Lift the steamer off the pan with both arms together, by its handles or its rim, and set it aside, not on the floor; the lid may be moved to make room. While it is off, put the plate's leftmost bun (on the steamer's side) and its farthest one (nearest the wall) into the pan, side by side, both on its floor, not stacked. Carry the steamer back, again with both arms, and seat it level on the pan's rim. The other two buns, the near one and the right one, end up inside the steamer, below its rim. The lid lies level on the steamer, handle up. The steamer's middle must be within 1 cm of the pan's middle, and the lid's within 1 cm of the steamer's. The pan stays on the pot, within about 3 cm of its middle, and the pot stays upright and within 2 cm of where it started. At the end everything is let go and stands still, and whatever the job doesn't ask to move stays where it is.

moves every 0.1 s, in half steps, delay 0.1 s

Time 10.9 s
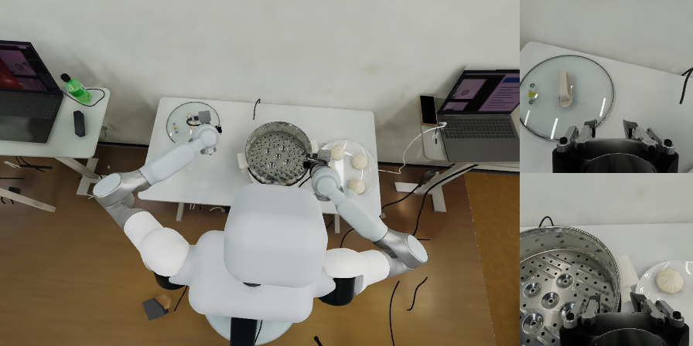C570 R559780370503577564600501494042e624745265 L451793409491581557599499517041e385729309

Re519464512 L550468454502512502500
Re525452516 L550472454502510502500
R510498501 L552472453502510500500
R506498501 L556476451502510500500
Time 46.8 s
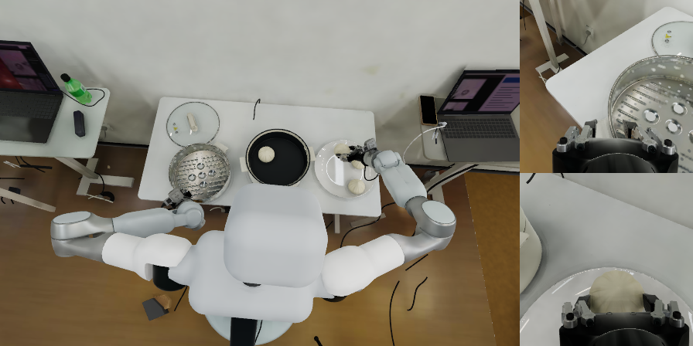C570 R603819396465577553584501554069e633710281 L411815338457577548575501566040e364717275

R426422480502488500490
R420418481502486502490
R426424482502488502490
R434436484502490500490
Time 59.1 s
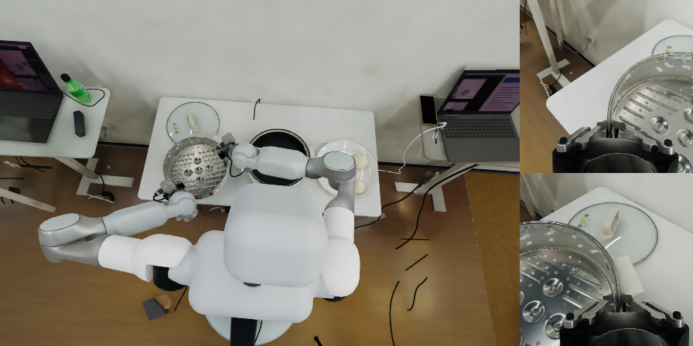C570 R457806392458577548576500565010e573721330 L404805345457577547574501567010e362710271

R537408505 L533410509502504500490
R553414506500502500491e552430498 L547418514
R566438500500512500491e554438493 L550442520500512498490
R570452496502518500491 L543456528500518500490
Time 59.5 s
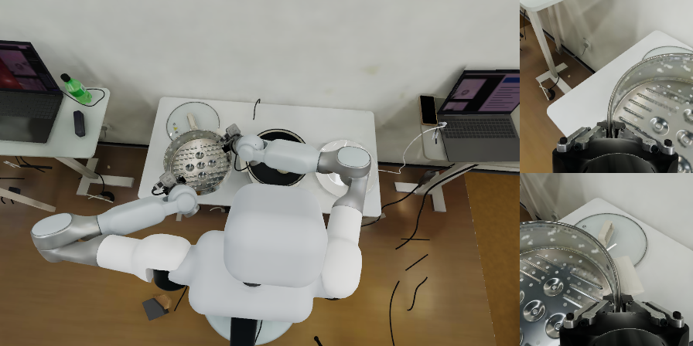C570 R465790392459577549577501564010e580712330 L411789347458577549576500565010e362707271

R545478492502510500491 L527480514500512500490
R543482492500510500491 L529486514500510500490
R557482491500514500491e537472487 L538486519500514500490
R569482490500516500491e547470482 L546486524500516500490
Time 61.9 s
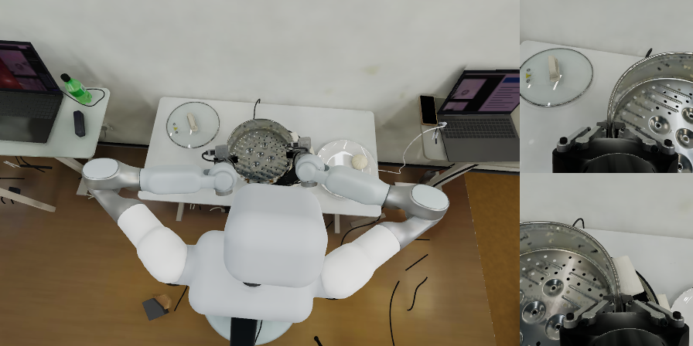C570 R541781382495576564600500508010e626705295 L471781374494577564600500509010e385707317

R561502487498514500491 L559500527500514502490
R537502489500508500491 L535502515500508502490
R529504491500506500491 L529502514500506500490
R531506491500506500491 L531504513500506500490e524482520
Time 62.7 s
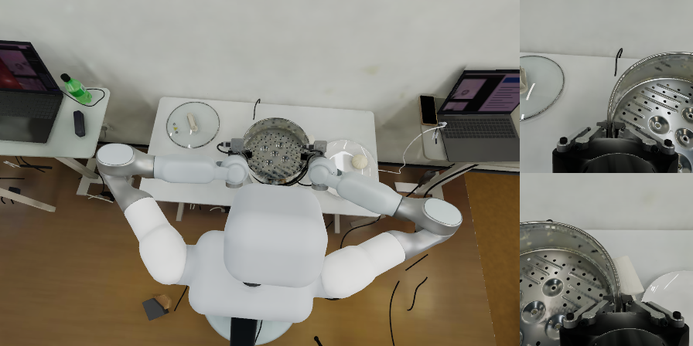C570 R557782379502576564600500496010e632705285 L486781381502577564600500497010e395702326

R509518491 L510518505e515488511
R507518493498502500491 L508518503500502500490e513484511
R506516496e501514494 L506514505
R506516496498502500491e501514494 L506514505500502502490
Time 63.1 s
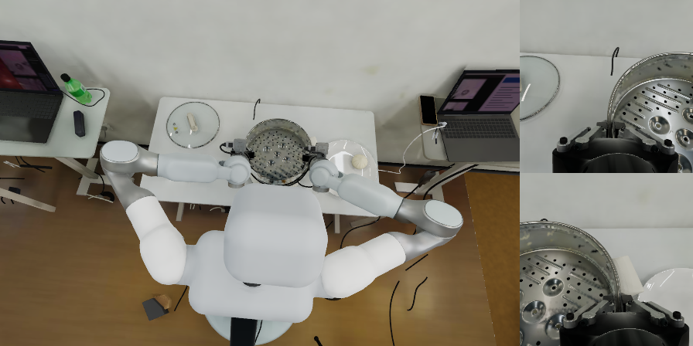C570 R559784379503576564600500494010e632706284 L488784381503576565600500496010e398700328

R508516495 L508512505
R504512496 L504510502
R502506496 L500506502e502490502
R500504496 L500504500e500490500
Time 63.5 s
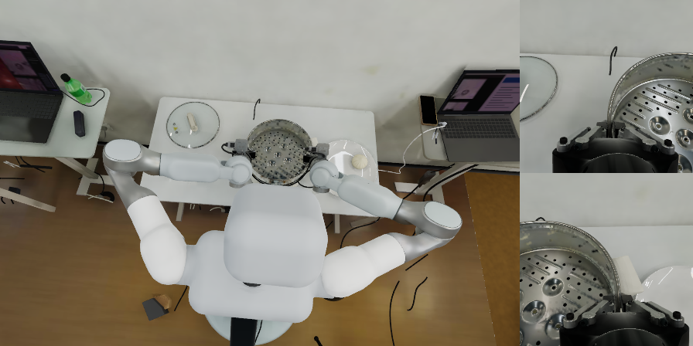C570 R560786378504577564600500493010e632707283 L490785382503576565600501495010e399701329

R498504496
R498504496
R498504496
R498504498
R498502498
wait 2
R498508500496500498491 L498510500496502498490
R498514500494500499491 L496520500492502497490
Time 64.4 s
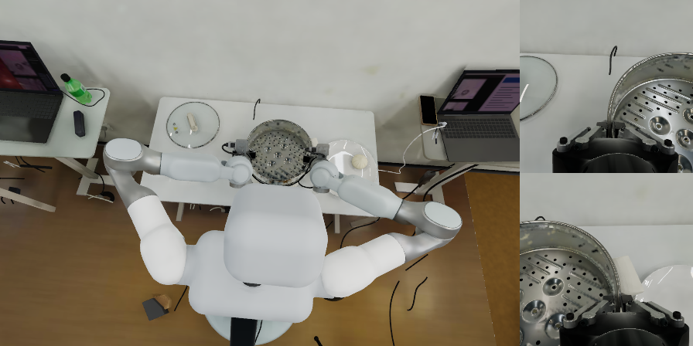C570 R560786378504577564600500493010e632707283 L490786382503576565600501495010e400700330

R496508502 L496514502494500499490
R500506504498502498491 L498510502
R501510506 L500510502
R501508508 L500508504
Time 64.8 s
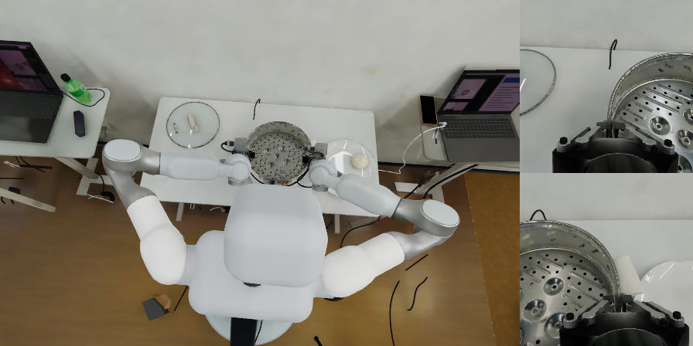C570 R560788378505579561600499493010e632708285 L489789382504579562600500494010e399700329

R503506510 L503506506e506488503
R503508506 L502510504e506488503
R500512502 L500512498
R498512498502500502491 L497514492
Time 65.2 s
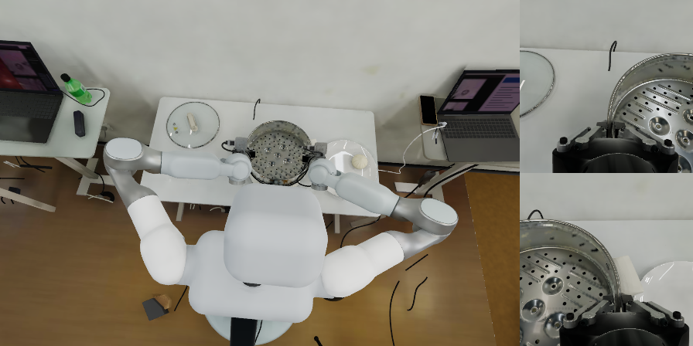C570 R560789379506579561600499493010e631708285 L490789384504578562600499494010e400699330

R498510496 L497516490502500500490
R497508494504500500491 L497516488504500500490
R497506494506500499491 L497516486
R497504494 L497514486
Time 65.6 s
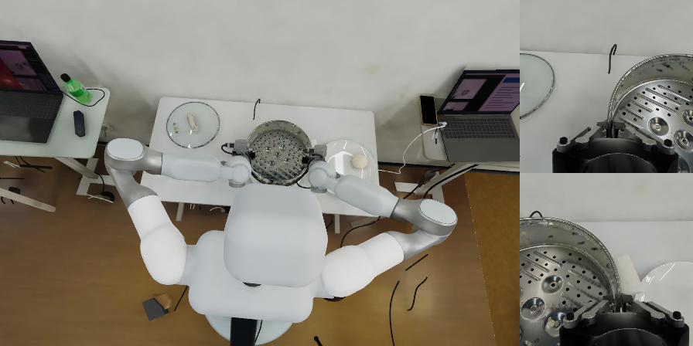C570 R560791379506577564600499493011e631709285 L490790384504576565600499494010e400700330

R497506494 L497514488
R497506494 L497514488
R497506494 L497514488
R498506496 L497514488
R498506496 L497514488
R499506494 L497514488
R500504496 L497514488
R498494496 L497504490
R498484498 L497494490
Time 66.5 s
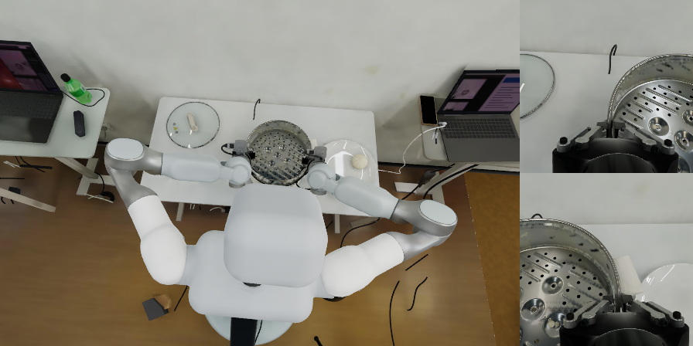C570 R560791379506576565600499493011e631709284 L490790384504576565600499494010e400700330

R498474502 L499484492
R503466508 L500476498
R503470512 L502482502
R503480512 L502490500
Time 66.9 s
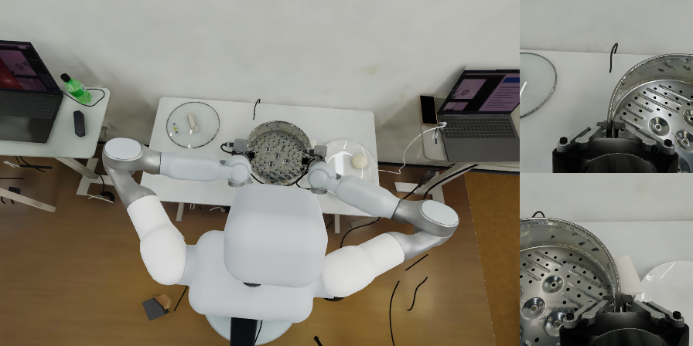C570 R560788377505577563600499493011e632708284 L489788383504577564600500495010e399699330

R503488510 L502496498
R503488510
R505488510
R503488508
R503492506
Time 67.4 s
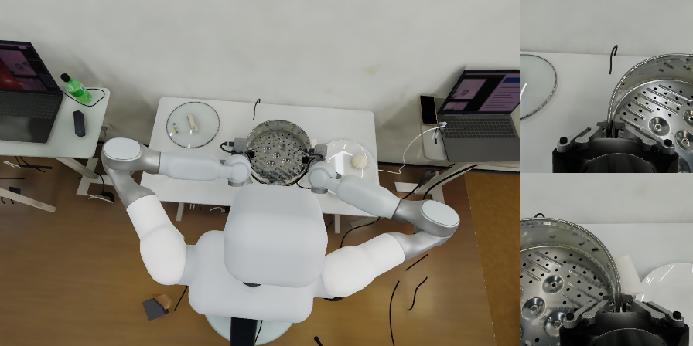C570 R560787378505577563600499493011e632708284 L489787383504577564600500495010e399698329

R503494506 L502502496
R502496504
R502496504
hold
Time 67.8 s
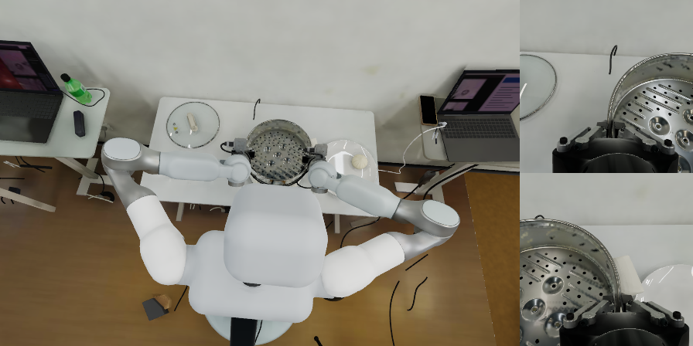C570 R560787378505577564600499493010e632708284 L489786383504577564600499494010e399698329

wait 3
R498504498494500499491 L500508498496500498490
R498510496490500499491 L498514496492500499490
R494512501492498501491 L494514501494500501490
R496512502 L497512506
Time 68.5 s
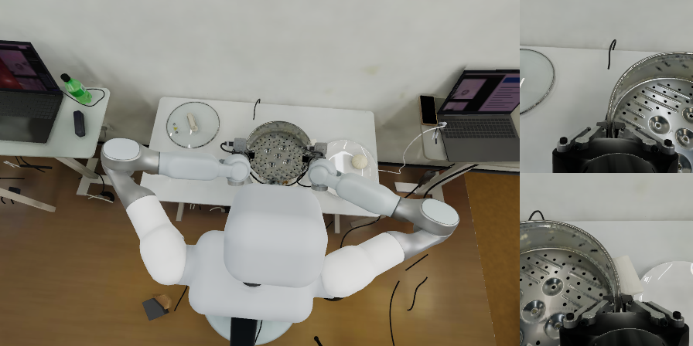C570 R560787378506579561600498493010e631708285 L489788382505579562600499494010e399698329

R496510502 L497510508
R496510502 L497506508
R496512500 L495508506
R496516496 L496512504
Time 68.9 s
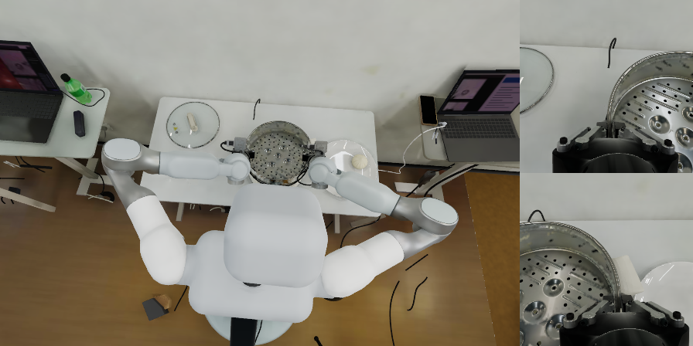C570 R560788379505579561600499493010e631708286 L489790383505579561600498494010e399699329

R495516492500500498491 L496512500
R495516488502500498491 L496510498504498500490
R495514486504498500491 L496508496
R497514484 L496506494504498500490e504494504
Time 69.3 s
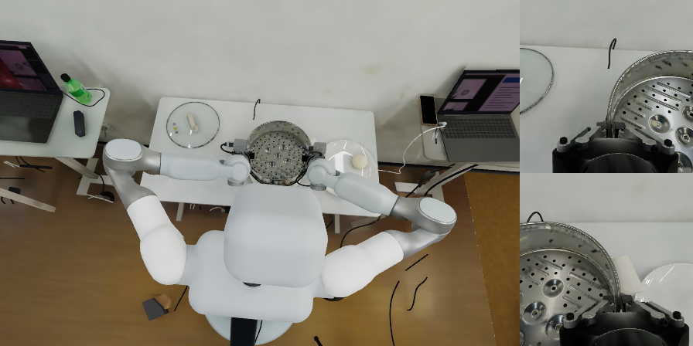C570 R560789380506577563600498493010e631709286 L489791383505578562600498494011e399700329

R497514486 L498504496e504492504
R497514486 L496504498
R495512488 L496504500
R495512488 L496504500
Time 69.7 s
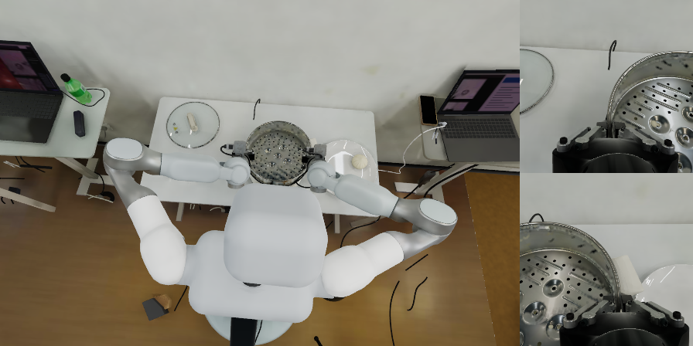C570 R560790379506577564600498493010e631709285 L489791382505577564600498494010e400699330

R497512488 L496504500
R497512488 L496504500
R497510490 L496504500
R495508490 L496504500
R495506492 L496504500
R496506494 L496504500
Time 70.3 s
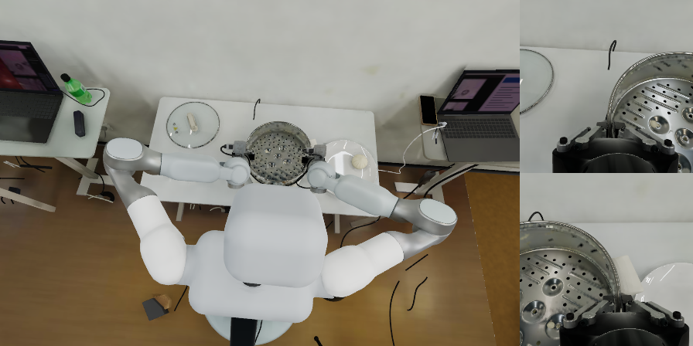C570 R560790379506577564600498493010e631709285 L489791382505577564600498494010e400699330

R498504496 L496504500
R498502496 L496504500
R496502498 L496504500
R498502498 L496504500
R498502498 L496504500
R498502498500500500532 L496504500500500502531
R498502498500500500532 L496504500500500502531
R500500502502502500526 L498502500500500500525
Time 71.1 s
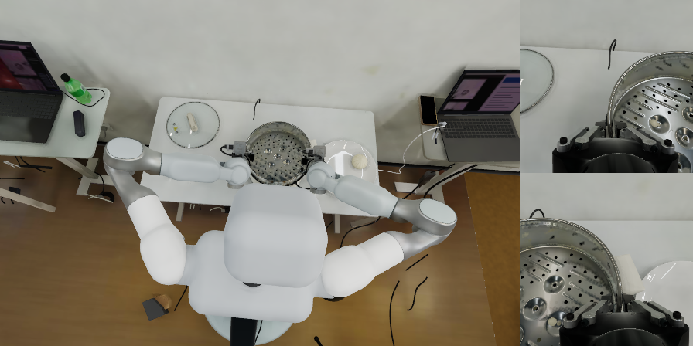C570 R559791378505578563600498494024e631709285 L489792382505577563600498494023e400699330

R507496507502502500509 L498498504502500500508
R504496506 L498498504
R506496505
R504496504
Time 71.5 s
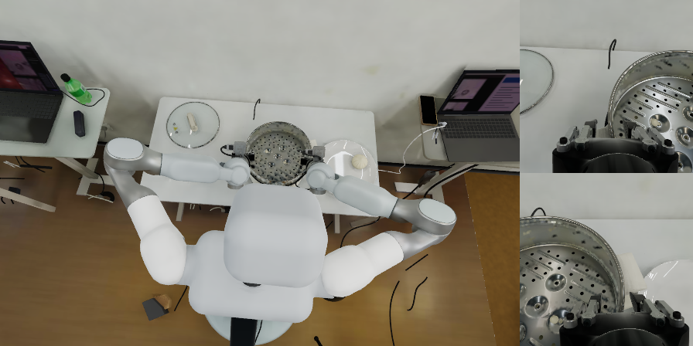C570 R559791377505578563600499494041e631709285 L489792382505577564600499493040e400699330

R504496504
R506470497502500500540 L496470498500498500516
R509442489502500500540 L492440497500498500516
R529438482502496500540 L481434514500498498511
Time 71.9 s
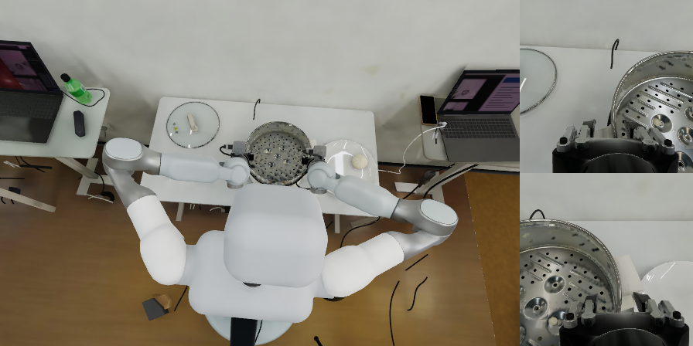C570 R560788377505578563600498494061e632708283 L488789382504577563600499495049e399698329

R546450476502490500520 L464450527498494498500
R568474472500492500509 L449476538498490500500
R574488472500494500500 L448492547498490500500
R578498469500494500500 L446506545496490498500
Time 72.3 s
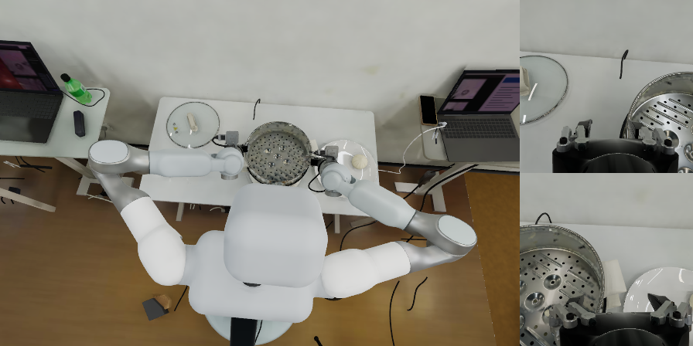C570 R567780373500577564600499501090e637703270 L480782387502578562600499499055e393694325

R576502467500494500500 L444508545498490498500
R577504467500494500500 L443514543498490500500
R576506467500494500500 L445518543496490500500e483520485
R579510467498492498500 L445522541496490500500e485524487
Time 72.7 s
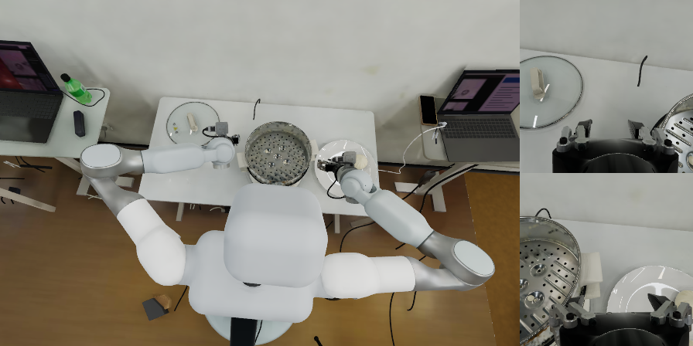C570 R579780368495576564600500509090e640699252 L469784396498580560600498506055e389694321

R579514465498490498500 L447524543498490500500
R577518467498488500500 L449526540498492500500
R575526465498484500500 L447528541496492500500
R574536468498486498500 L445530539496492500500
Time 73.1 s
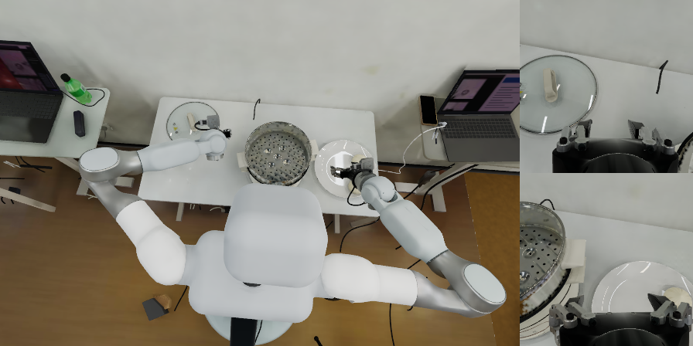C570 R592782362487576563598500520090e639696238 L459789404494581558599498512055e386697319

R570546470498488498500 L447532539498492500500
R560550471498488500500e497478486 L447534537496492500500e496524494
R560552471498490500500e497478494 L447534537496492500500e498526498
R557560467496490498500 L447532541498490498500
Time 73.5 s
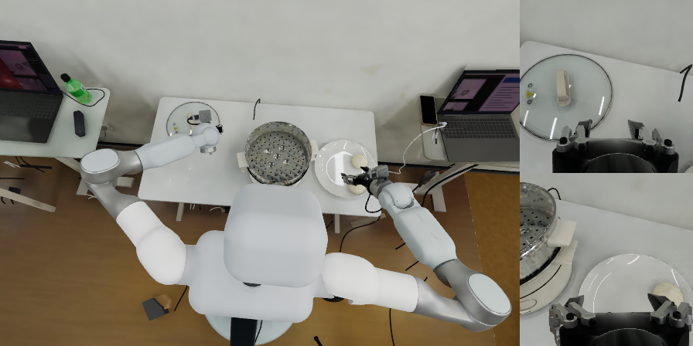C570 R603788358480576562595499531090e638693232 L449795411491583556599499517055e386700319

R555562467494492499500 L447532541498490500500
R552558471496492500500 L449532538496490500500
R548556474498492500500 L453532538496492500500
R546558472498492500500 L449532538496492500500
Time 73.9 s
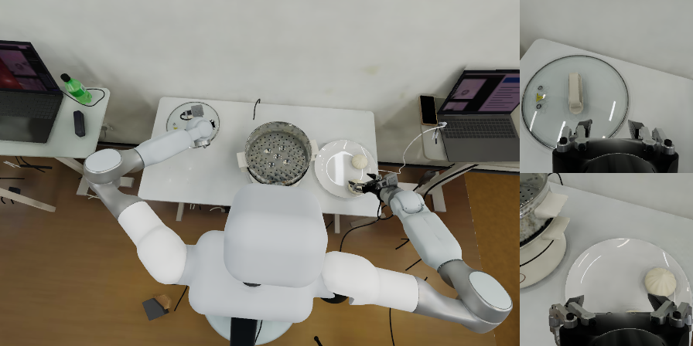C570 R613798353476576560593499538090e638692232 L439802419488584554597499523055e387703319

R544558474496492500500 L449532538496492500500
R546560474496490500500 L449532538496490500500e513528509
R544558476498488500500 L449534536496490500500e515530509
R529540482498494498500 L472520522498494500500
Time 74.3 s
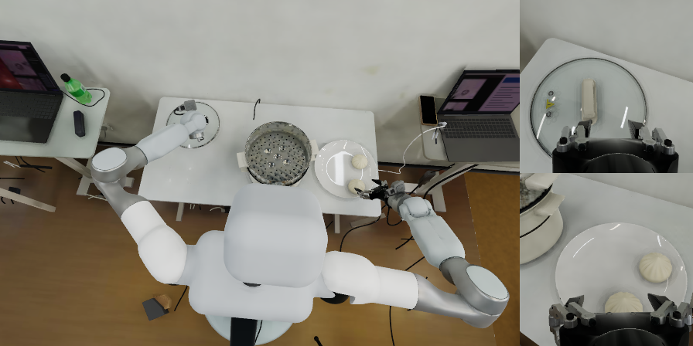C570 R622808349471576558590500544090e639693235 L429808427485585550596500529055e389707321

R523536486496496500500 L474516522500494500500
R519534488498492502500 L476516524498496498500
R525540486498494500500 L470520523498494500500
R513528491 L481510516
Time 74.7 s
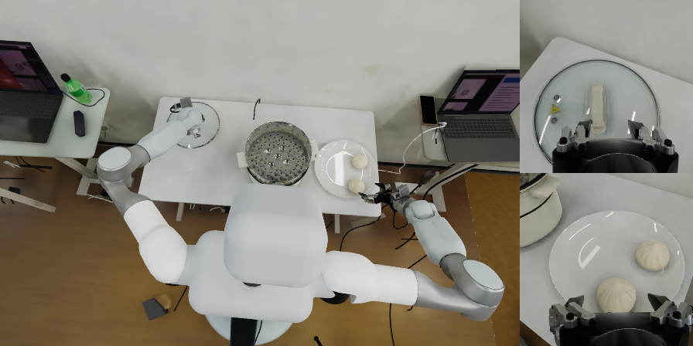C570 R627814347469576557588500548090e640695239 L424812431483586549595500532055e392709323

R502524496498496500500 L491508511
R498524500 L489508513498498498500
R498526500 L485510511
R498522500498496500500 L491508511
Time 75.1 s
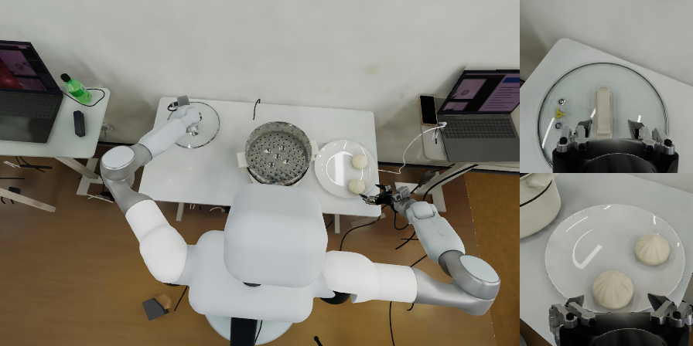C570 R630819347468576556587500550090e640697242 L419814434482586548594501535055e393711324

R498518500 L491506509500498500500
R500518500 L493506509
R498520498 L493508509498498500500
R498518498 L495508508
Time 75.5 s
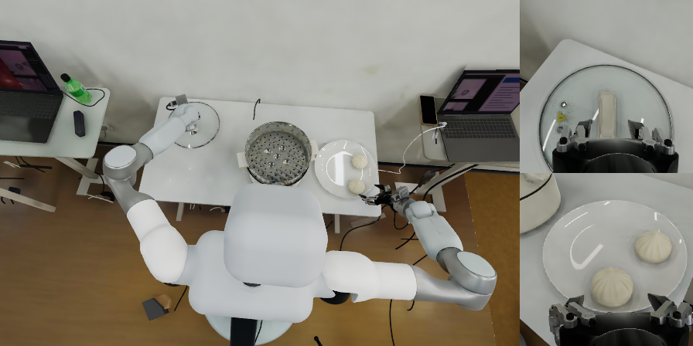C570 R630822347467577555586500551090e640698244 L417815435481586547593501536055e395711325

R496512498 L499504506
R498506498
R498504498
R498504498 L506500499
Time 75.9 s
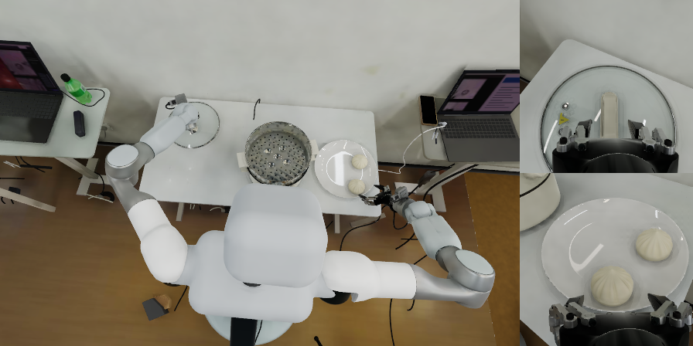C570 R630823347467577555586500551090e640699246 L416816436481586547593501537055e396712326

R496504498 L506500499
R496504498 L504500500
R498504498
hold
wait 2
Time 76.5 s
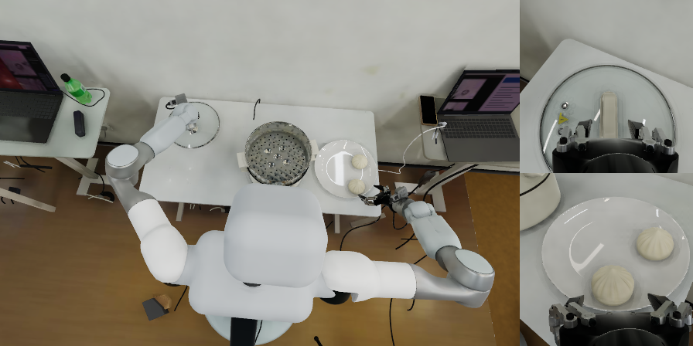C570 R630823347467577555586500551090e640700246 L416816436481586546593501537055e396712326

hold
R491518511
R482536524500498500500
R471548533
R471550537
R473548532
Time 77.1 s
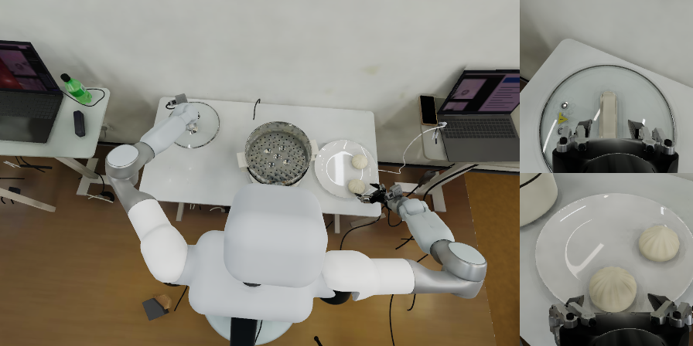C570 R627830352467577555586500551090e640703252 L416816436481586546593501536055e396712326

R474544530
R483528517500498500460
R491510507500498500460
R500502500500500500460
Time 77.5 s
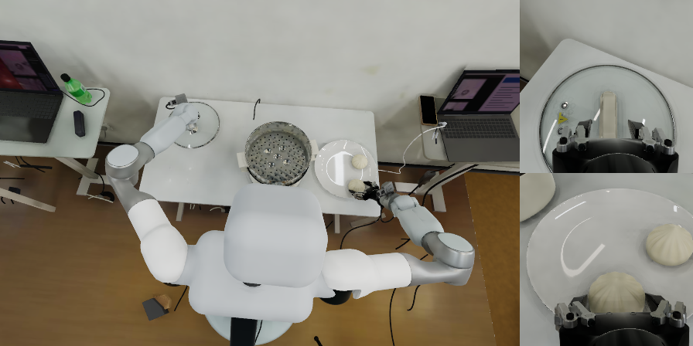C570 R623837357466577555585500552075e639709259 L416816436481586546593501536055e396712326

R502502498500500500460
R502502498500500500460
R502502498498500500460
R505476492
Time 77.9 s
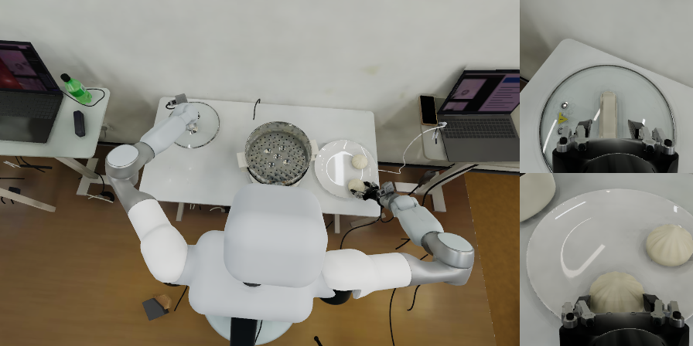C570 R623837357466576555585500552069e639708258 L416816436481586546593501536055e396712326

R509452485
R517420483
R521400484
R517428492
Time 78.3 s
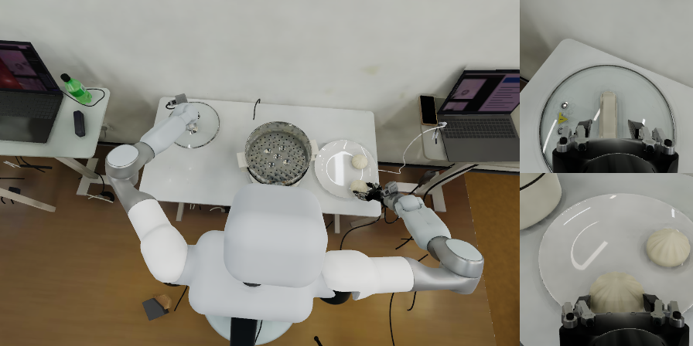C570 R624830353466578553585502553069e640704253 L416816436481586546593501536055e396712326

R512466501
R502492502
R500494502
R500494502
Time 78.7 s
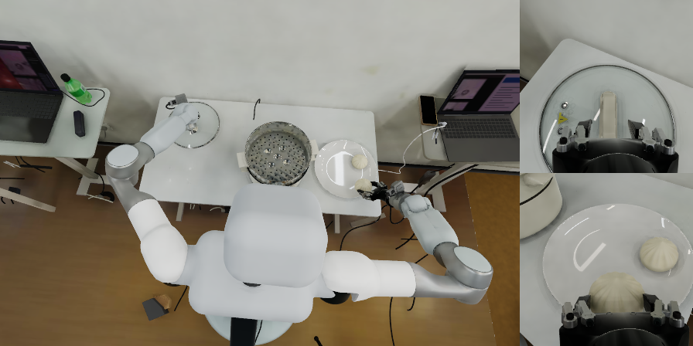C570 R626822352466577554585501552069e640700248 L416816436481586546593501536055e396712326

R500496502
R500496502
hold
hold
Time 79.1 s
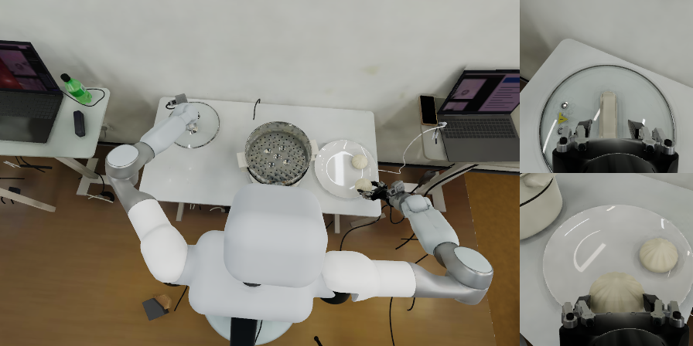C570 R626821352466577554585501552069e640700247 L416816436481586546593501536055e396712326

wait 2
R477478508500498500490
R453456516500496500490
R430428528504492500490
R422414529504490500490
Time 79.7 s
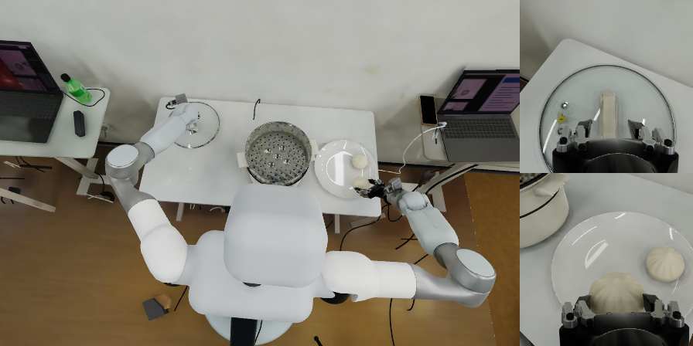C570 R620816354465577553584501554069e640699245 L416816436481586546593501536055e396712326

R416408531502490500490
R414408531502490500490
R413408534504488502490
R412408532502488502490
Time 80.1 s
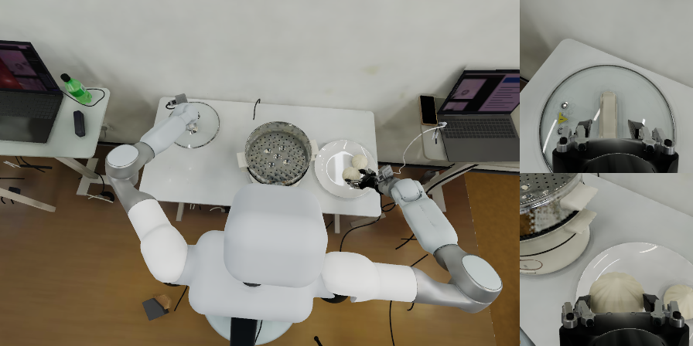C570 R603799359462577551580501560069e640697242 L416816436481586546593501536055e396712326

R418418531502490500490
R414422531504490502490
R422440527502492502490
R430450526502492500490
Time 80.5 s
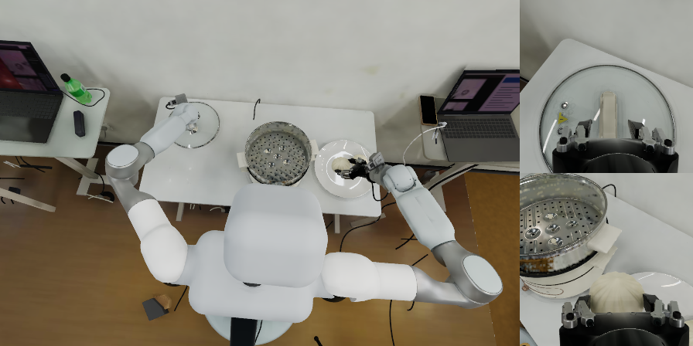C570 R588784364459577548577501564069e640698244 L416816436481586546593501536055e396712326

R430458524502492500490
R428462524502492502490
R426468522500492502490
R426472524500492500490
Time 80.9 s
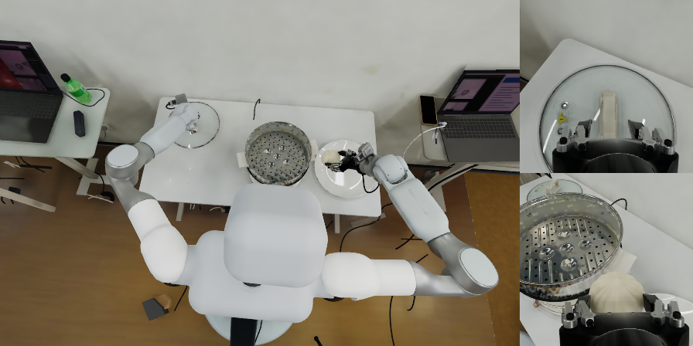C570 R576776368457577547574500567069e640699250 L416816436481586546593501536055e396712326

R422478525502490500490
R420484525500490502490e493526557
R420492523500490502490e491520561
R418502523500490502490
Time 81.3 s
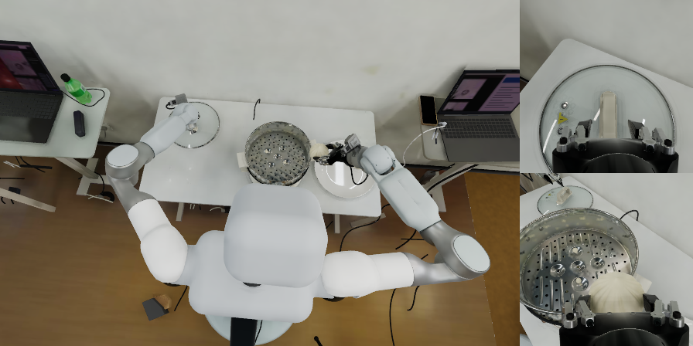C570 R562772373454577545570500571069e639702260 L416816436481586546593501536055e396712326

R421510521498492500490
R422508523500492500490
R424514523500490500490
R424520523500492500490
